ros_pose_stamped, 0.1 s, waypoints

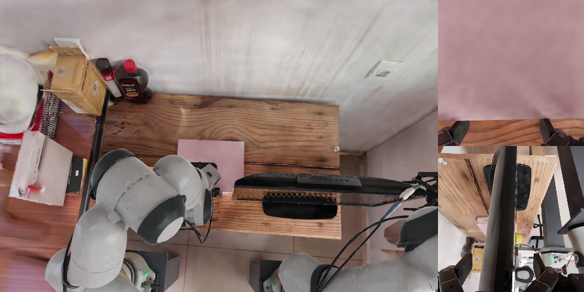R 306 -596 308, 2 82 -57, -100 1 -3, 80. L 300 47 29, -1 -8 -100, 3 -100 8, 89. Camera 135 -24 1401, 26 2 -97, 7 -100 0
right_pose: {position: {x: 0.3062, y: -0.5958, z: 0.3079}, orientation: {x: -0.629, y: 0.625, z: 0.317, w: 0.335}}
right_gripper: {position: 0.0802}
left_pose: {position: {x: 0.2995, y: 0.0470, z: 0.0292}, orientation: {x: 0.999, y: 0.014, z: -0.006, w: 0.039}}
left_gripper: {position: 0.0889}

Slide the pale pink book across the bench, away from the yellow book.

right_pose: {position: {x: 0.3061, y: -0.5959, z: 0.3078}, orientation: {x: -0.630, y: 0.623, z: 0.315, w: 0.339}}
right_gripper: {position: 0.0806}
left_pose: {position: {x: 0.3174, y: 0.0434, z: 0.0292}, orientation: {x: 0.999, y: 0.014, z: -0.003, w: 0.035}}
left_gripper: {position: 0.0892}
